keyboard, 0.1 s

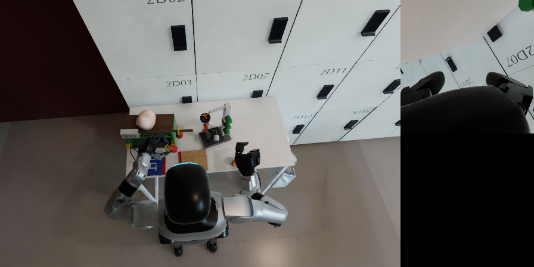R 197 956 415, 47 39 79, -61 -50 61, 57, tips -18 50 129, -19 117 126, -50 44 58. L -164 937 416, 77 62 15, -8 -13 99, 30, tips 10 64 123, 11 102 130, 46 41 54. Camera 1085, -2 89 46, 100 2 0

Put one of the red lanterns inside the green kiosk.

R> z6 L> a6 f3 s1 k1 q2 l1 x30
